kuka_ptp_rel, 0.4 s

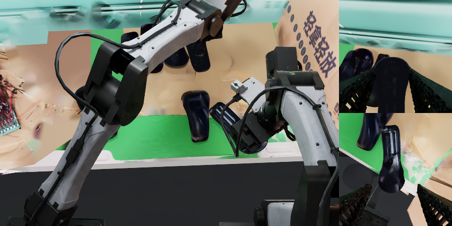R joints 2 69 47 -57 -5 -37, 223 -209 87, 20 9 -98, 62 -79 5, 93. L joints -38 142 130 -49 -32 -41, 516 -65 91, 65 16 -74, 19 -98 -4, 66. Camera -237 -23 931, 51 1 -86, 3 -100 0

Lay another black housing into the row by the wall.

R: PTP_REL {A1 0.26, A2 -0.09, A3 -0.03, A4 -0.02, A5 0.24, A6 0.30}
R: GRIP(93.6)
L: PTP_REL {A1 0.53, A2 2.04, A3 -0.81, A4 2.91, A5 1.11, A6 1.81}
L: GRIP(47.4)
